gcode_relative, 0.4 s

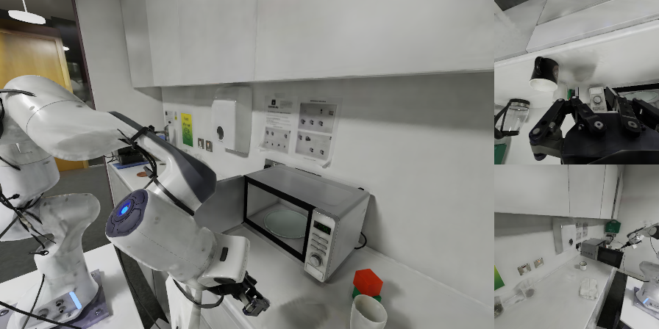R 344 -564 164, 62 -15 -77, 24 97 0, 53. Camera 97 -789 571, 64 71 -31, 75 -66 3

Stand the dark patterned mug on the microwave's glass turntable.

G91 G1 X-2.5 Y-43.4 Z-16.8 A-0.5 B-2.5 C-1.4 S52.7
